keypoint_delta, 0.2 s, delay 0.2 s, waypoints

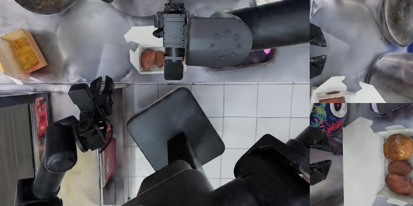R 19 608 200, -1 90 43, -100 -1 -2, 19. L -225 688 6, -10 77 63, 99 0 16, 18. Camera 875, -5 99 -12, 100 5 0

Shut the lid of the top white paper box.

R501539484504493513495493513 L500500499504499503495499501
